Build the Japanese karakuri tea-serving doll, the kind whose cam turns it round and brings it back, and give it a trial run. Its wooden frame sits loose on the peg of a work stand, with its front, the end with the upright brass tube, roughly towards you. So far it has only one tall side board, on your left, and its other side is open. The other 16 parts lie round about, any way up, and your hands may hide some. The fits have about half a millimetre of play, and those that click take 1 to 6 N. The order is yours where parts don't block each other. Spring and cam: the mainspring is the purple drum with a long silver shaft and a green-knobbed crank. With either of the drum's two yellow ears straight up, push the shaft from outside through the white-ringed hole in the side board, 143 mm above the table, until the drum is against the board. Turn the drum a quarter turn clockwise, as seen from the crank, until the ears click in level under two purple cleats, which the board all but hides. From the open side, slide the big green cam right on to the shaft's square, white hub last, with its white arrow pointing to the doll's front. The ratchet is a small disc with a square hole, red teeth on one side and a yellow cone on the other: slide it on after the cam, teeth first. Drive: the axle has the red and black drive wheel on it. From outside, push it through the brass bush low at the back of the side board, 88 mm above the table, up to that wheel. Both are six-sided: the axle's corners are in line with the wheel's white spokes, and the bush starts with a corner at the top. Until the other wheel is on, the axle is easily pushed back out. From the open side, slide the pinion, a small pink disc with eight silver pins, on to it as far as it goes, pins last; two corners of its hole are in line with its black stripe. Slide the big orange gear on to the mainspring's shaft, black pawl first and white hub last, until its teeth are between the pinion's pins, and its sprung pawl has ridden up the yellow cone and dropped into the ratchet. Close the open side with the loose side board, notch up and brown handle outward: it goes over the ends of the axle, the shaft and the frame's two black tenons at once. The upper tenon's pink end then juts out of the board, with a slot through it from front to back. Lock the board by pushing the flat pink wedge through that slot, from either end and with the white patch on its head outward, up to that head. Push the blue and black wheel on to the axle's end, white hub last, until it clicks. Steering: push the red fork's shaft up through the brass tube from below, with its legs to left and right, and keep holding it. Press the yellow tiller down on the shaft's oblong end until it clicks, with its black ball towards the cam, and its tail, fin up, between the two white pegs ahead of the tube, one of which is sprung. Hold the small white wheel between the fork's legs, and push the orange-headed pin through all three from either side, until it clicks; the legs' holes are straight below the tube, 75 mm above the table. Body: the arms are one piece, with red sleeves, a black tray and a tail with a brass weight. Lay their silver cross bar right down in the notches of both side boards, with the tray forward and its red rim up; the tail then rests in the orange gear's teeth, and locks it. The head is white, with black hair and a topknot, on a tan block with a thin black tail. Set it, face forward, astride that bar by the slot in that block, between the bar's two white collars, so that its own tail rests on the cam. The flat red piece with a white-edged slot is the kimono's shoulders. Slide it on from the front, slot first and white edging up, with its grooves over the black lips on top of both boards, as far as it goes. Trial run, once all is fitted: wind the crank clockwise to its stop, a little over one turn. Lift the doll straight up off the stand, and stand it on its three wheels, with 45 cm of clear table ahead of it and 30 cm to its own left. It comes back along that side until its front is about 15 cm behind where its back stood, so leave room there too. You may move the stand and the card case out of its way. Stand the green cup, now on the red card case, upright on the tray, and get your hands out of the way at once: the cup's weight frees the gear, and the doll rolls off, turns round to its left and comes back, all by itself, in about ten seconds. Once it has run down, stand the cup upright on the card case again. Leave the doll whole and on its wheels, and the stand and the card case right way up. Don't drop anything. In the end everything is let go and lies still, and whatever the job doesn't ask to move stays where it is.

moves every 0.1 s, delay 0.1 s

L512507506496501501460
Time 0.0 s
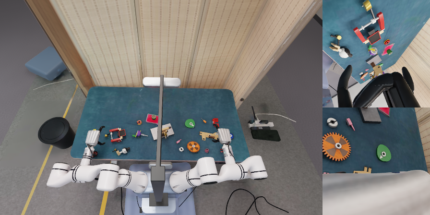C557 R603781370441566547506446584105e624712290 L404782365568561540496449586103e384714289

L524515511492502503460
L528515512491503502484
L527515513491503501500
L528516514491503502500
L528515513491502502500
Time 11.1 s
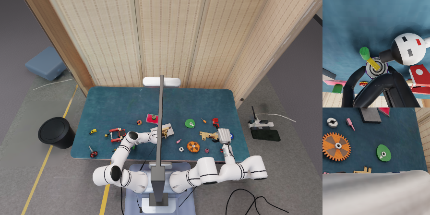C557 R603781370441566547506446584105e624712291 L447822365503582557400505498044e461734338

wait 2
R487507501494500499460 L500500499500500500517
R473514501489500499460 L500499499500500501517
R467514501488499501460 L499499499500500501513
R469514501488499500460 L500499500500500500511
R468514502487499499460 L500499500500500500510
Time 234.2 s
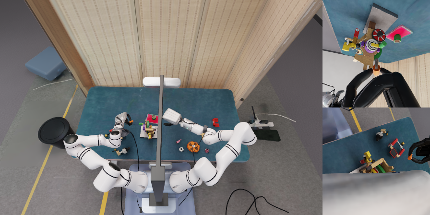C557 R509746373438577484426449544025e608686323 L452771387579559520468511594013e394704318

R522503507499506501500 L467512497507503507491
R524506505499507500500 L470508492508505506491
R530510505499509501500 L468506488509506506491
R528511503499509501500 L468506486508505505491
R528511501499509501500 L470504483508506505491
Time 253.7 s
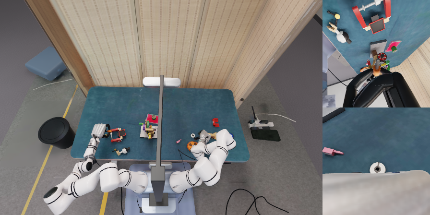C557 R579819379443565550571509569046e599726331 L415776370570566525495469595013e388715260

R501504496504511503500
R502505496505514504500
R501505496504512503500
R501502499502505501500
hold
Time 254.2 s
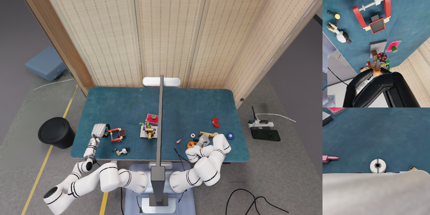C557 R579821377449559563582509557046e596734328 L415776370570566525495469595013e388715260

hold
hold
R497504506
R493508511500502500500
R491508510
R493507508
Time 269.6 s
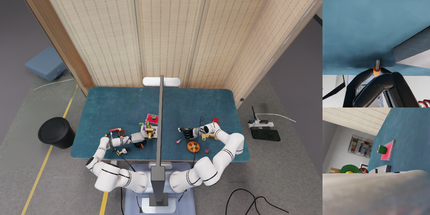C557 R546808389418509557525595521033e609720324 L469827361544568441584491553013e410752305

L500500500
hold
hold
L499501499
hold
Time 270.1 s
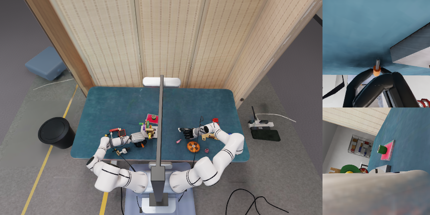C557 R546808389418509557525595521033e609720324 L470827362544567441584491553013e410752305

hold
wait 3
L499500500500500499516
L499499500500500499516
L500498501500500500510
L501497501501500500505
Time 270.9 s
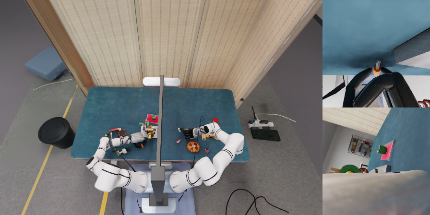C557 R546808389418509557525595521033e609720324 L470827362544567441584491553019e410752305

L499499500500500500510
L499500499500500500509
L499500500500500500505
hold
hold
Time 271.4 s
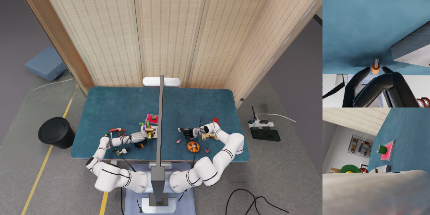C557 R546808389418509557525595521033e609720324 L470827362544568441584491553025e410751305

hold
L498496504
L495492507
L492488510
L490486511501500501500
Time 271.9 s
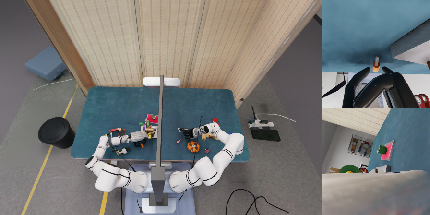C557 R546808389418509557525595521033e609720324 L468824364545567441584491553025e408750305

L489483508503499504500
L489481505504499507500
L488483498505499511500
L488483495507498513500
L492487488509499515500
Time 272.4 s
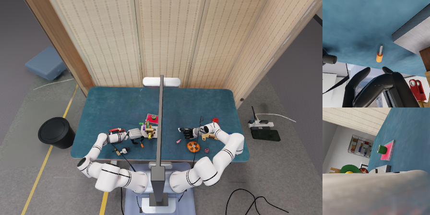C557 R546808389418509557525595521033e609720324 L463815364536576446583499555025e399742301

L494491484509499516500
L499495483511499514500
L501498487513500513500
L505501490514501510500
L505501497518503509500
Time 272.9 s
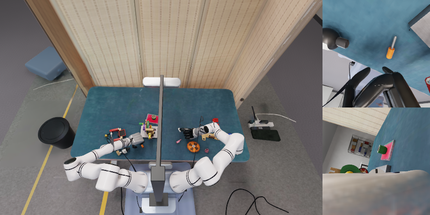C557 R546808389418509557525595521033e609720324 L465814356517591463582507556025e390729298

L503502504517500506500
L508503505516500503500
L511504504515501502500
L509505502512500501500
L507503503510500501500
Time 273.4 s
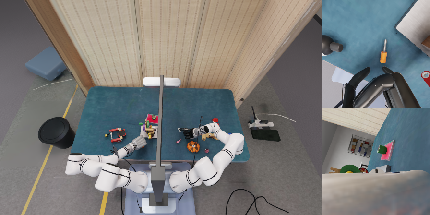C557 R546808389418509557525595521033e609720324 L467816358508599489583499555025e392729304

L506503503510501502500
L506503503510501502500
L506504503510500502500
L504503502507500501500
L503501500
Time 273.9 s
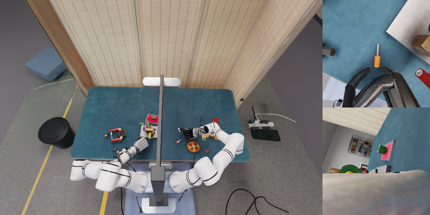C557 R546808389418509557525595521033e609720324 L469817360505600508585492553025e395738299

hold
hold
hold
L500509501
L501515501
L501514501
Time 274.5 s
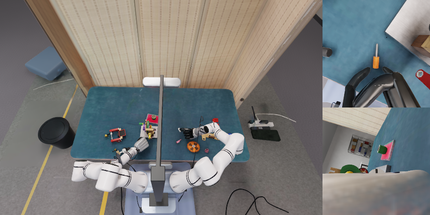C557 R546808389418509557525595521033e609720324 L469821360505600508584492553025e397741298

L503511501
L502510501
L502509500
L501506501
L501506501
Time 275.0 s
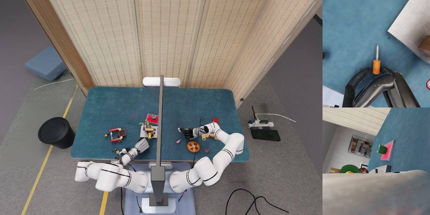C557 R546808389418509557525595521033e609720324 L470825361505600508584492553025e399744299

L501506501
L502504500
L502502500
L501501500500500500489
L501500500500500500489
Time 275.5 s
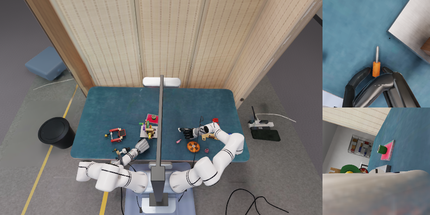C557 R546808389418509557525595521033e609720324 L470827361505600508584492553025e400745299

hold
hold
hold
hold
L500501501500500499483
L499503503500500499483
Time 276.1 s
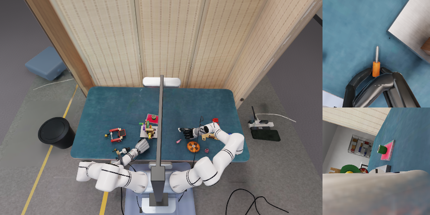C557 R546808389418509557525595521033e609720324 L470827361506600508584491554013e400745299

L499502502501500501491
L499502500500500501491
L499502499499500500491
L499502499
L499502499
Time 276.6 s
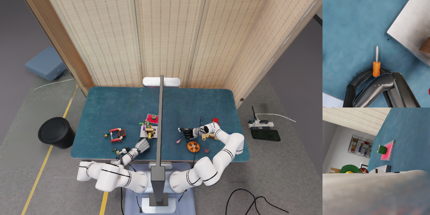C557 R546808389418509557525595521033e609720324 L470827362506599509584490554013e400744299

L499502499
L499502499
L499501499
L499501499
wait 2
L499489499
L499476499
L497471502502502501491
L495475502504504503491
L492482502506507507491
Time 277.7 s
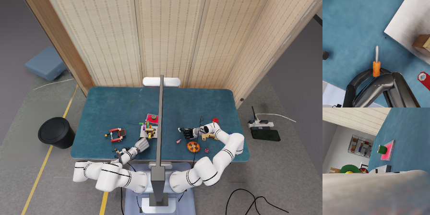C557 R546808389418509557525595521033e609720324 L469819361502599510587493549013e396740298

L491485503507509508491
L490488503509511510491
L489490502510512511491
L489492501510512511491
L489491503510512511491
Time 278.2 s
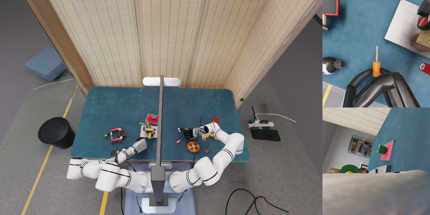C557 R546808389418509557525595521033e609720324 L465814361489596524594503533013e392732300

L489492503510513511491
L488491503510513511491
L488491503510513511491
L489491503511513511491
L490492503510512512491
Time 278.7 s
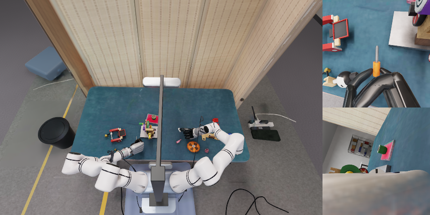C557 R546808389418509557525595521033e609720324 L458811362477586546597520510013e390724305

L491493503508512512491
L496494503505511513491
L498496503504511514491
L502497503502510514491
L503498504501509516491
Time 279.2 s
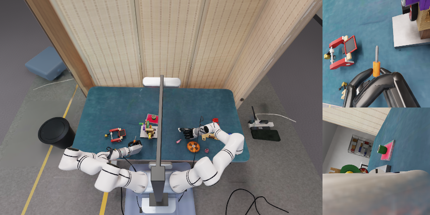C557 R546808389418509557525595521033e609720324 L455810363468575558590542495013e389718307

L505498504499508516491
L504500502498508515491
L505501501498508515491
L505501502499508516491e504528488
L506500503499510514491
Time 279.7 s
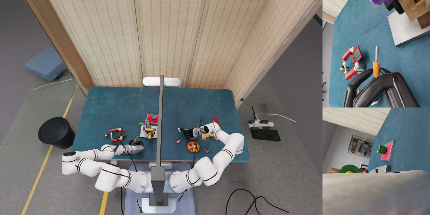C557 R546808389418509557525595521033e609720324 L456811365456564563571568481013e389720304

L507499504500512511491
L507498506499514508491
L504500504498516507491
L502498507498517504491
L502498507497517502491
